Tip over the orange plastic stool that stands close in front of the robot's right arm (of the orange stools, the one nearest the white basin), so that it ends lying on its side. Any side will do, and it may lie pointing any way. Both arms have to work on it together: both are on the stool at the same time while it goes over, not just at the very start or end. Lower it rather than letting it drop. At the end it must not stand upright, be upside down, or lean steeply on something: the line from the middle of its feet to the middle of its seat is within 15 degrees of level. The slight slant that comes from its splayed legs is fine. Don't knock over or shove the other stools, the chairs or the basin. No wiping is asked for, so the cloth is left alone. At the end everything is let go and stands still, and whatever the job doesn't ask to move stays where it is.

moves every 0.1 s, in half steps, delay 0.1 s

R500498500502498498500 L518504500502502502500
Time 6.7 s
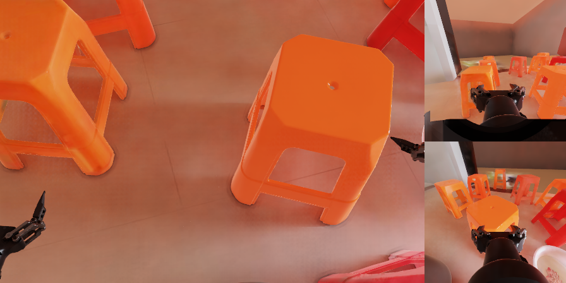C564 R606684348456560567584501554097e651633208 L408680311504526597600502496096e429689155

R500498500505496495500 L538506503503504506500
R500496502507494491500 L572512503505506511500e502472472
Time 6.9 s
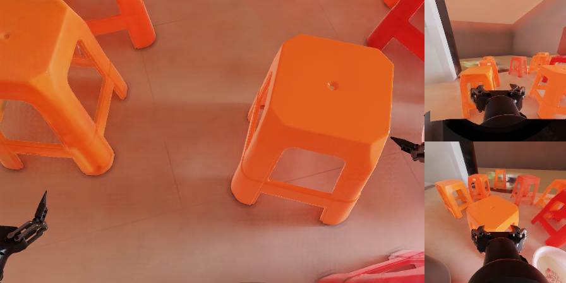C564 R606684349457560568584498555097e651633208 L411681311504525597600504495096e430688154

R498494502509490489500e500476498 L594512504508508515500e500466468
R496490501512488487500e498476498 L622520506508512519500
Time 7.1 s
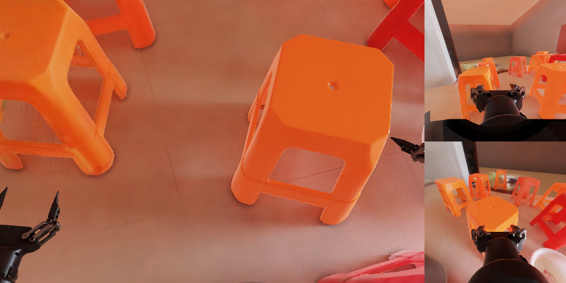C564 R606684349457559568582493558097e651631208 L419682312505522597599511493096e430685151

R498490502514486484500 L634520507510514519500
R498490502516486484500 L642520508512514520500
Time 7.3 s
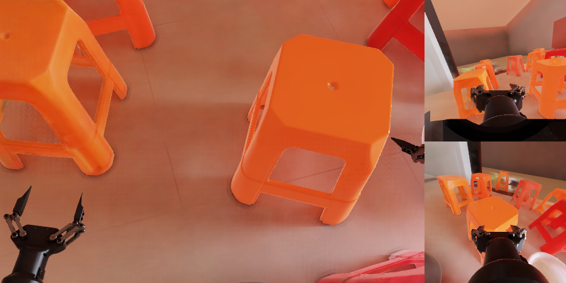C564 R605682349457558569578485561097e651630208 L432684313507519598598519489096e431684150

R498492502516486484500 L640522508512514520500
R498492500516486482500 L642522510510516519500
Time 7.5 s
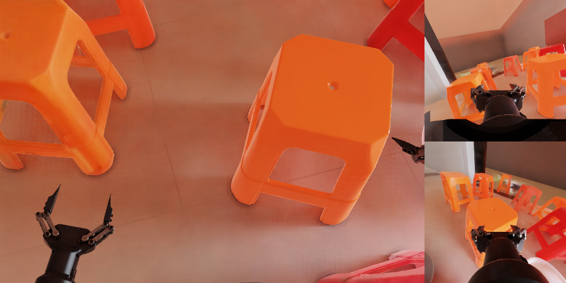C564 R605681350457556571574477564097e651629207 L445687314509516598595528487096e430684150

R496492499514484482500 L640520512511516522500
R496490499514484482500 L637518513513516524500
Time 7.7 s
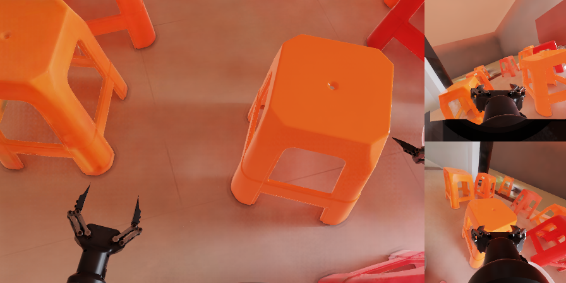C564 R605681349456555571568469566097e650629207 L459688315513513598591538483096e430686153

R498488504517484480500 L637526513511514524500
R498488504519484480500e499512494 L635526515511514524500
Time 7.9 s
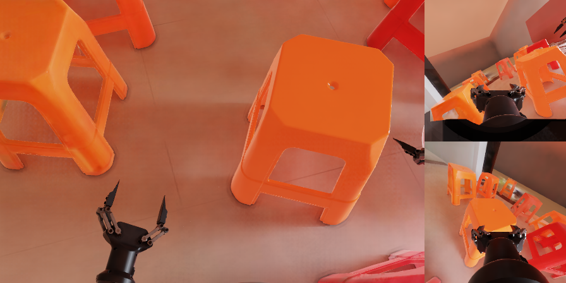C564 R605679350456554572561459568097e650629206 L472690317516509598586548481096e430691157

R498488502519482480500e499512494 L635528515511516524500
R498490502519482480500 L633528519513516528500
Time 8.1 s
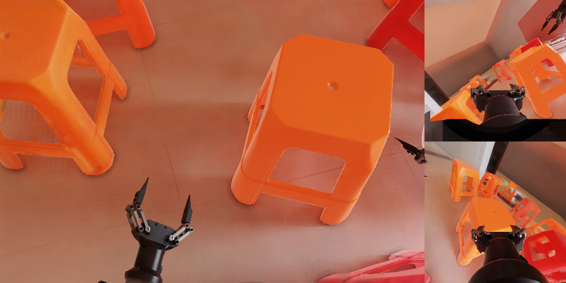C564 R605678350456553573555452568097e650630206 L482691318520507598582554479096e431695161

R498490502519482478500 L632528521512516530500
R499490504521482478500 L632528523512518530500
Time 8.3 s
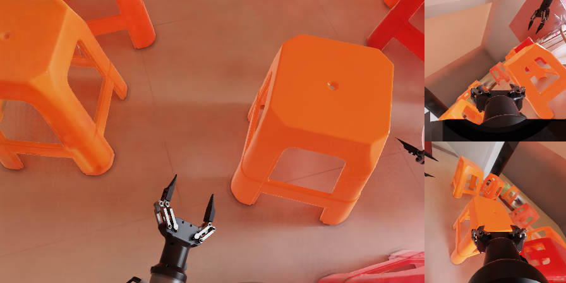C564 R604677351455551573544441568097e650630206 L499694321525504597572566478096e433701170

R499490504521482476500 L634530523514518530500
R500490502521480476500 L632532527516518534500
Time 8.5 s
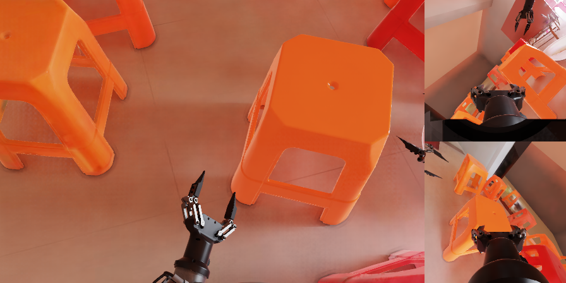C564 R604676351454548574534432565097e650630205 L512696323531502595562575478096e436706178

R498488502523478475500 L631534529514520536500
R501488504524480473500 L623530534516520536500
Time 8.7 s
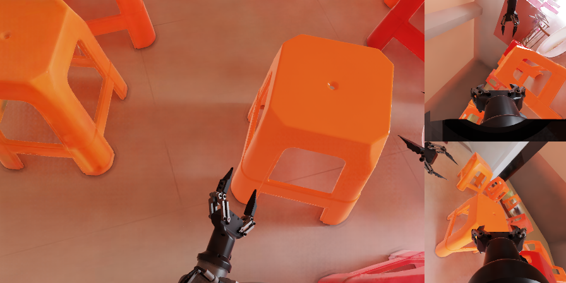C564 R603674351452546574522424561097e650630205 L525699326537501593550584479096e439711187

R499486504523480475500 L618526535518518537500
R499484506523478475500 L610528538515518538500
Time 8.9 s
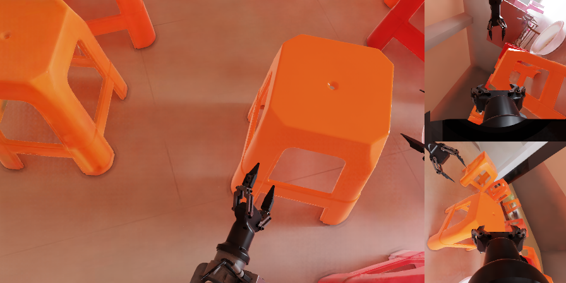C564 R603673352451545575509417556097e650630205 L537700330543500590537591482096e442714197

R501486506523478475500 L602526537515520538500
R499486506523480477500 L584520537516518534500e503504605
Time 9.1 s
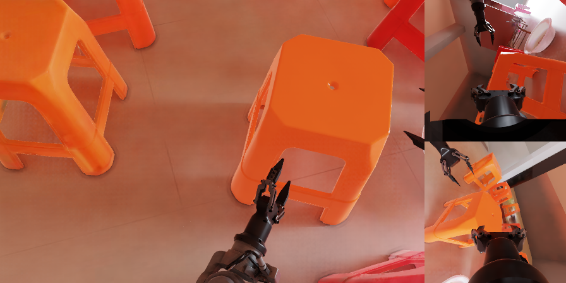C564 R603671352449543574496413548097e650631206 L548702334549501587523596486096e444715207

R498488504521482478500 L574520534514516532500e499498601
R498492504516486482500 L555516529513512528500
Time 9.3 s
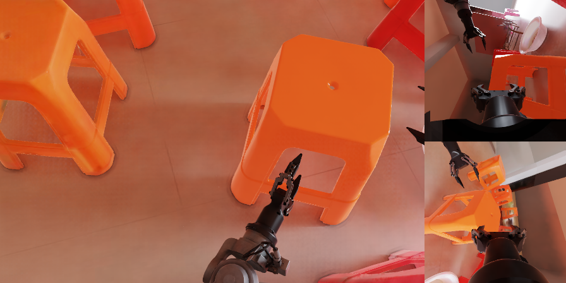C564 R602670352447542574486410541097e650631206 L556704337554503584511599490096e444715217

R499492504512488485500 L543512526509510521500
R500496502509492491500 L528512518506508515500
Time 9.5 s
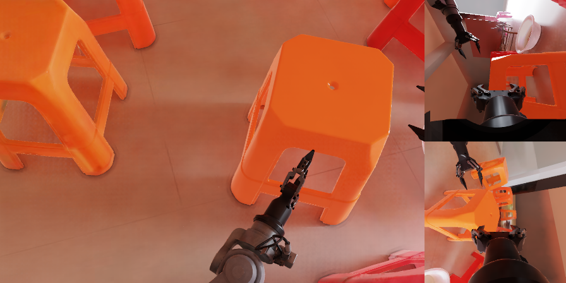C564 R602669352446541573479409536097e650632206 L560705339557504582503600493096e445715223

R499496504507494495500 L519506512505506511500e491490541
L507506505501502506500e491492527
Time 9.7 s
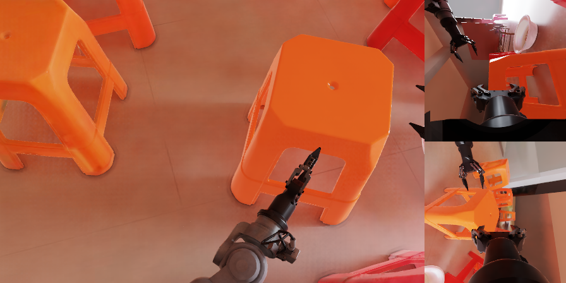C564 R602669353445540573477409533097e650632207 L562705341558504581500600495096e445714227

L502504502
L500506498
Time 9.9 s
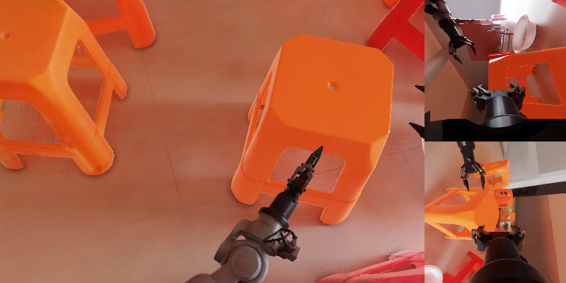C564 R602669353445541573476409533097e651632207 L562705341558504581499600495096e444713229

L500504500
hold
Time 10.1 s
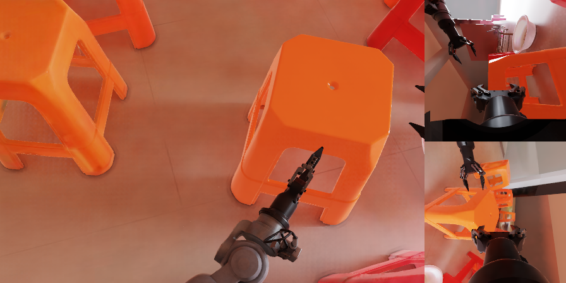C564 R602669353445540573476409533097e651632207 L562706341558505581499600495096e444713229

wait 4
L504502513
L511502528
L521500541
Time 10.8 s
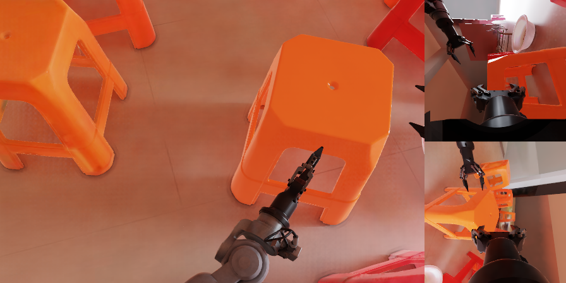C564 R602669353445540573476409533097e651632207 L564707343558506581498600494096e446713230

L523498543e518490547
L515500528e505490541
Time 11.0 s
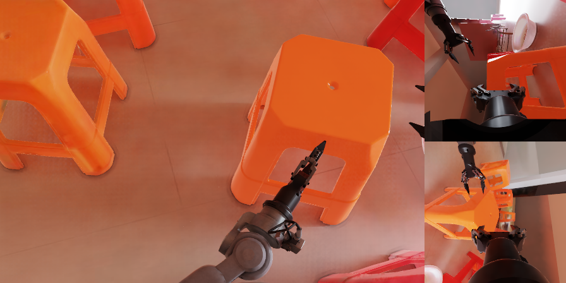C564 R602669353445540573476409533097e651632207 L566706347558505581499600494096e447713234

L513500524
L518502520
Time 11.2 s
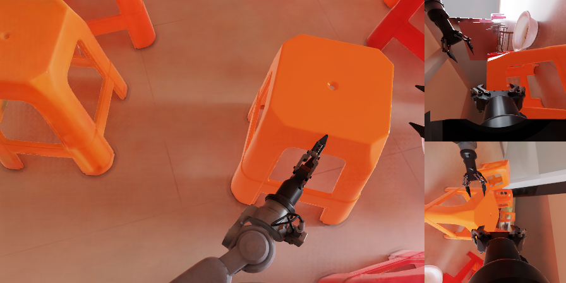C564 R602669353445540573476409533097e651632207 L566707349558505581498600495096e448712237

L517498522
L512498520e502490529
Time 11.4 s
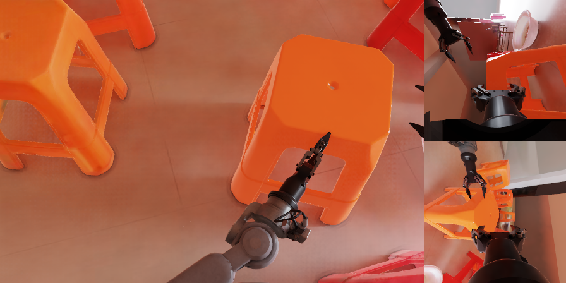C564 R602669353445540573476409533097e651632207 L569707352558505581498600495096e450711240

L506496515e496490528
L507496511
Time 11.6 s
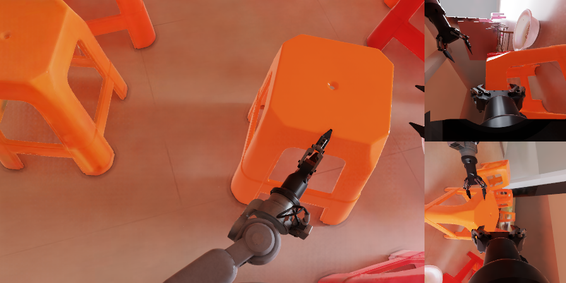C564 R602669353445540573476409533097e651632207 L569706353558505581499600495096e450711242

L509502509
L511498511
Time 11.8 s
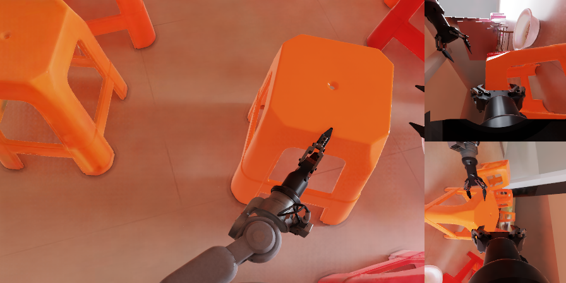C564 R602669353445540573476409533097e651632207 L570707354558506581498600495096e450710243

L511496511
L507496509e497490522
